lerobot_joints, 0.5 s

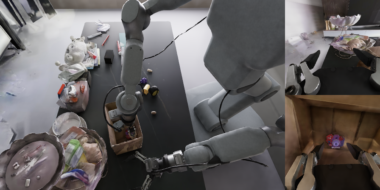R joints -1 74 -73 69 142 -24 57, 445 -11 46, 0 0 -100, 4 -100 0, 74. L joints 76 -75 -21 -90 -15 -4 1, 535 208 180, 95 -15 -26, -14 -99 3, 100. Camera 502 323 894, -20 -52 -83, -94 35 0
{"right_j1.pos": -1.3, "right_j2.pos": 74.4, "right_j3.pos": -73.3, "right_j4.pos": 68.6, "right_j5.pos": 141.6, "right_j6.pos": -24.2, "right_j7.pos": 56.8, "right_grip.pos": 74, "left_j1.pos": 75.8, "left_j2.pos": -74.7, "left_j3.pos": -21.1, "left_j4.pos": -89.6, "left_j5.pos": -14.6, "left_j6.pos": -4.4, "left_j7.pos": 1.2, "left_grip.pos": 100}

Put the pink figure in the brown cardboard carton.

{"right_j1.pos": 8.9, "right_j2.pos": 67.3, "right_j3.pos": -71.0, "right_j4.pos": 85.6, "right_j5.pos": 146.5, "right_j6.pos": -30.5, "right_j7.pos": 64.8, "right_grip.pos": 75, "left_j1.pos": 75.8, "left_j2.pos": -74.7, "left_j3.pos": -21.1, "left_j4.pos": -89.6, "left_j5.pos": -14.6, "left_j6.pos": -4.4, "left_j7.pos": 1.2, "left_grip.pos": 100}
